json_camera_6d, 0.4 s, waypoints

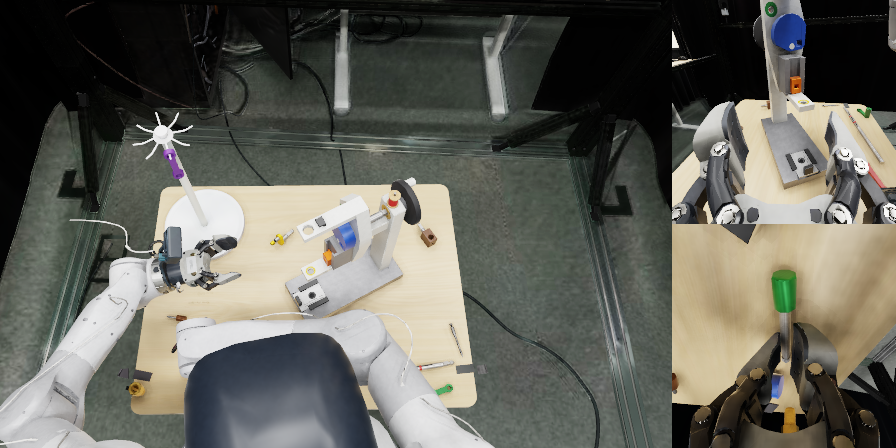R -271 344 1209, -2 44 90, 20 88 -43, 8. L -209 69 1084, 96 -25 -11, 18 89 -43, 73. Camera 1255, 2 -44 -90
{"right": {"position": [-0.271, 0.344, 1.209], "rotation": [0.979, -0.174, 0.108, 0.203, 0.881, -0.427], "gripper": 0.008}, "left": {"position": [-0.209, 0.069, 1.084], "rotation": [-0.201, -0.391, -0.898, 0.178, 0.887, -0.426], "gripper": 0.073}}

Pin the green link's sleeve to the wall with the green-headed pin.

{"right": {"position": [-0.271, 0.339, 1.199], "rotation": [0.979, -0.174, 0.108, 0.203, 0.881, -0.427], "gripper": 0.000}, "left": {"position": [-0.203, 0.069, 1.077], "rotation": [-0.201, -0.353, -0.914, 0.168, 0.907, -0.387], "gripper": 0.072}}
